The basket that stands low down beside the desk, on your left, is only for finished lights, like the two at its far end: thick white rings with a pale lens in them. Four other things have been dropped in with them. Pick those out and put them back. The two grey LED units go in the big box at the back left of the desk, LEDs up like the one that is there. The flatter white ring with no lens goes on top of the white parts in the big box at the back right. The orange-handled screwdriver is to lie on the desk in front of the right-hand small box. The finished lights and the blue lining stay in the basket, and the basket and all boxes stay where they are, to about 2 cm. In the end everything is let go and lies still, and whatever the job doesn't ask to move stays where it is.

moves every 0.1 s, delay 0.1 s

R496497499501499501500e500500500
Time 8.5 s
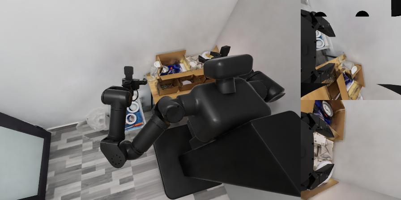C560 R606665452464528589593499538108e648693334 L474671393504561579600501495108e467657268

R483488498503495504500e499500500
R467476494505490509500e498500501
R454463489508485514500e497500501
R448450483510482518500e497501501
R448439475511480522500e496501502
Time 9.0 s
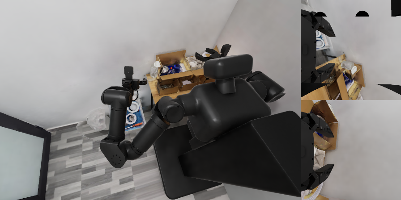C560 R587649447442509581581511557108e647693334 L474671393504561579600501495108e467657268

R454427467512479525500e495501502
R466419461513479528500e495501502
R482411456513479532500e495501502
R502412456512480534500e494501501
R522415459511483536500e494501501
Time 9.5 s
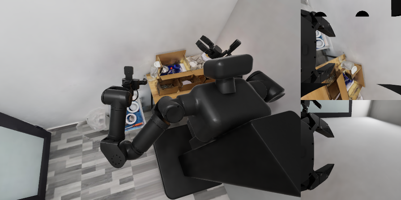C560 R573605426426454549541527587108e645693335 L474671393504561579600501495108e467657268

R540424465509485536500e495501501
R553437473507487535500e495500501
R562450483505490533500e495500502
R563464491503492530500e496500502
R560476497502494526500e496500502
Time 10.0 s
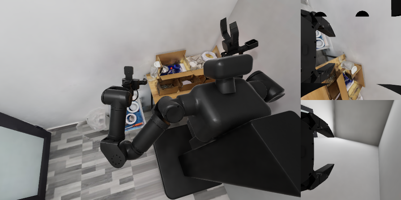C560 R602573412462412527501529596108e643693335 L474671393504561579600501495108e467657268

R551486501501495522500e496500501
R539493503500497516500e497500501
R522497503499498509500e498500500
R509499501500500504500e499500500
R503500501
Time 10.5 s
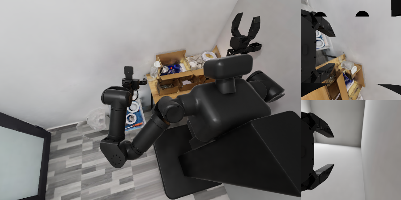C560 R619569413483405525489527596108e642693336 L474671393504561579600501495108e467658268

hold
hold
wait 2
L498514495499498500494
L496528490498497500494
L502525490497498498495
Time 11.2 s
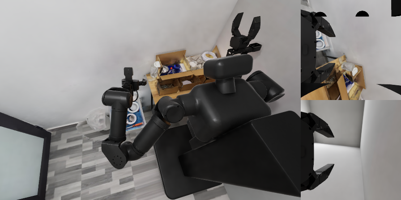C560 R619569413484405525490527596108e641693336 L472676391501562579600502497105e470659266

L502524490497498498489
L498530489498497500491
L500536487497496499493
L503524491497498498500e511496487
L502523491498498498490e509494487
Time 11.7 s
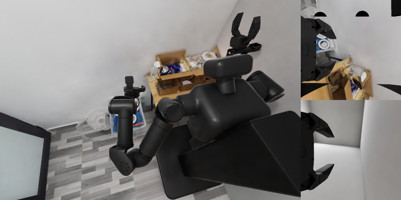C560 R619569413484405525490527596108e641693336 L472689387498565576600500503094e479662258

L497530488497497499491
L499538485496496498493
L499524491498498499500
L501524490497498498491
L497530488497496499491
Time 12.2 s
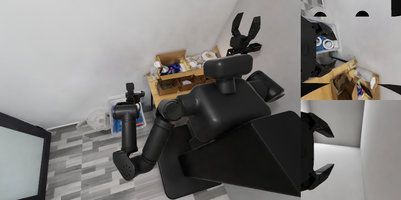C560 R619569413484405525490527596108e641693336 L470702382494568574600500508084e484660253

L497537485497496499493
L500525490498498499500
L501525490497497498490
L497530489497496499491
L497537485496496499493
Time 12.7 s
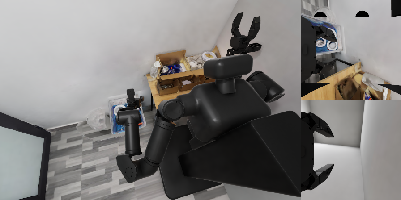C560 R619569413484405525490527596108e641693336 L468716377490570570599500514071e489660250

L499524490498497499500
L499524490498497499490
L496530488497496499491
L497537485496496498493
L498524491498497499500
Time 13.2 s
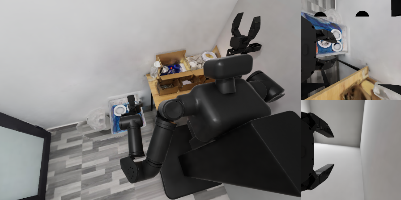C560 R619569413484405525490527596108e641693336 L466731371487574566598499520061e492661248

L499524491498497499490
L496529489498496500491
L496535486497496499493
L499523492498497499500
L498523492498497499490
